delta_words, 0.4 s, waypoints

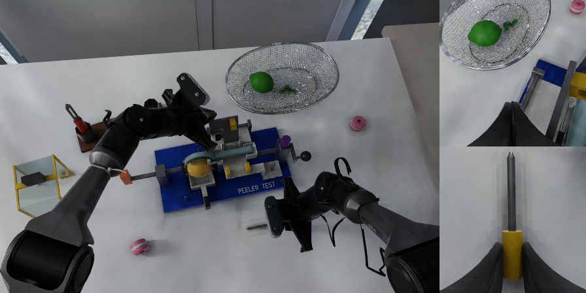R 144 874 194, -34 94 -6, -20 -1 98, 15. L -21 722 395, 61 65 46, 60 0 -80, 0. Camera 893, 0 91 41, 100 0 0

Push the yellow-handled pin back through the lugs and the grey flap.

R right 12 up 80 away 43 tipaway 3 tipleft 1 close 15 L right 11 up 12 near 55 tipaway 0
